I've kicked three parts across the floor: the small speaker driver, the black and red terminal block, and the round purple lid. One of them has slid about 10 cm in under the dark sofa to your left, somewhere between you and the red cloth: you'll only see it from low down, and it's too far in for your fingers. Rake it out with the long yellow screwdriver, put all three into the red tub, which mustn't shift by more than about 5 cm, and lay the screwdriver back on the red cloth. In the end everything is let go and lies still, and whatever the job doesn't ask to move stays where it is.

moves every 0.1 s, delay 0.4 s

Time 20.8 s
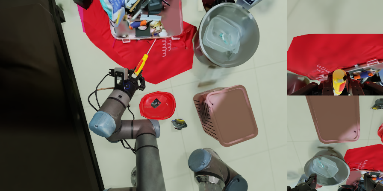C595 R611562238495587549401503483087 L501636277534563570410500545026

L477495462507451500490
L477495461507451501490
L478495461507451502490
L479495461506452503490
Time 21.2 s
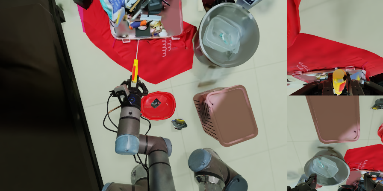C595 R611562238495587549401503483087 L496635269504559580400500505026

L479494461506452503490
L480493461506452504490
L481494463506454505490
L485493471505464504490
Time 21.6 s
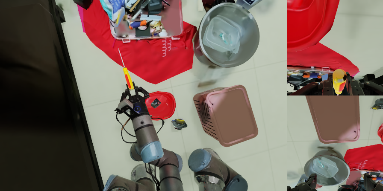C595 R611562238495587549401503483087 L491635259470556577407500464026

L484493469505463505490
L483493467504460505490
L482494464504458505490
L481494462503455506490
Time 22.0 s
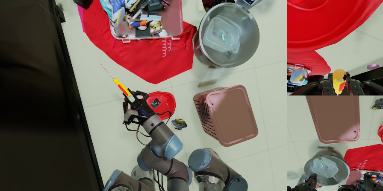C595 R611562238495587549401503483087 L486635251442553561428500431026

L482494463503457506490
L483494465502460506490
L486494471502467505490
L489494478501476504490
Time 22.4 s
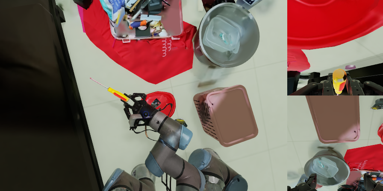C595 R611562238495587549401503483087 L483635244424550542451500413026

L493496486501485502490
L496497492500491501490
L498499496500495501490
L499499498
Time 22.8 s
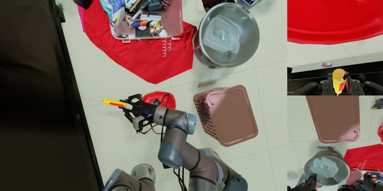C595 R611562238495587549401503483087 L479634236413546517481500402026

hold
hold
hold
hold
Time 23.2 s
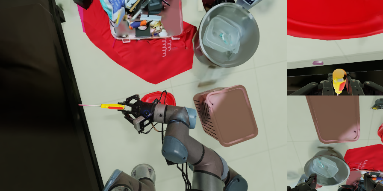C595 R611562238495587549401503483087 L478633233411545508491500400026

hold
L498504500500502496490
L496508500499503492490
L493517499498506484490
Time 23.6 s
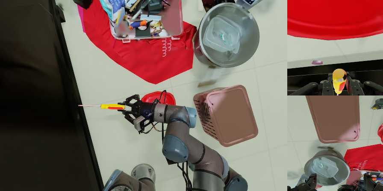C595 R611562238495587549401503483087 L478633233411544507492500400026

L490524499497509478490
L486533499495512470490
L484540499494515464490
L478544501493516463490
L472545503493516464490
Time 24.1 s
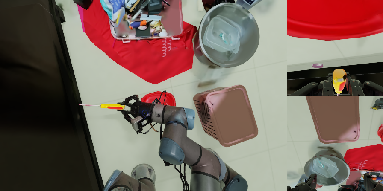C595 R611562238495587549401503483087 L477635233414550509490500401026

L460541509496513476490
L450537514499510488490
L441533517501507499490
L435531519503504506490
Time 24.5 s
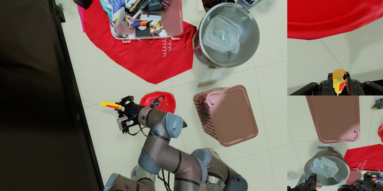C595 R611562238495587549401503483087 L473645233432572513480498402026

L431526520503502509490
L428523520503501509490
L432516520502500507490
L436510519501500505490
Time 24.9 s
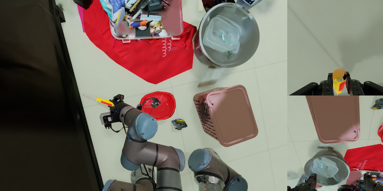C595 R611562238495587549401503483087 L462654236444581517471500404026

L444505516501500503490
L451502514
L460501515
L467500516
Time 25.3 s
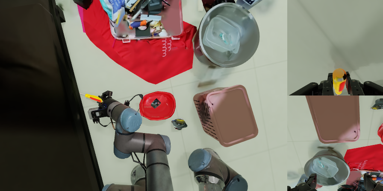C595 R611562238495587549401503483087 L446660241439577519470500405026

L475500520
L482500524500501500490
L489500527500507500490
L494500529500512500490
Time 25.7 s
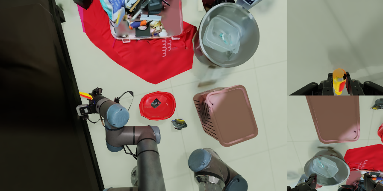C595 R611562238495587549401503483087 L433661245438576519470500405026

L497500530500517500490
L499499531500520500490
L501499531500522500490
L502499532500522500490
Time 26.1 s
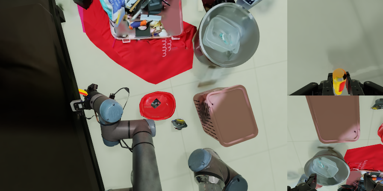C595 R611562238495587549401503483087 L428661250438576521469500405026

L504499531500522501490
L506499531500521501490
L507500531500521501490
L509500531500521500490
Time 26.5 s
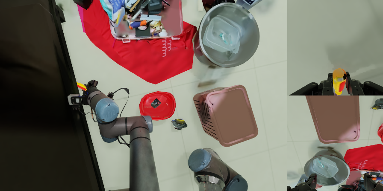C595 R611562238495587549401503483087 L428661257442576530455500411026

L509500530500521500490
L510499530500522500490
L511499529501523500490
L511499529501524500490
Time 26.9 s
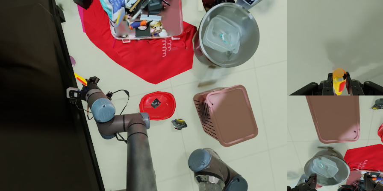C595 R611562238495587549401503483087 L429661265448576539439500420026

L511499527501524501490
L511499526500524501490
L510500521500521501490
L508500517500518501490
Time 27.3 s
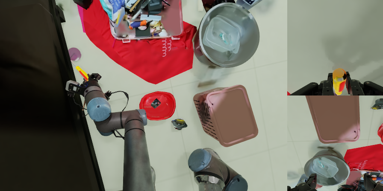C595 R611562238495587549401503483087 L432661272457576548426500433026

L506500511500512500490
L503499507500507500490
L502499504500504500490
L501499502
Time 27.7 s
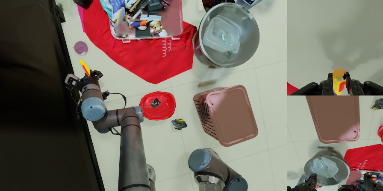C595 R611562238495587549401503483087 L434661278466576556415500448026

hold
hold
hold
hold
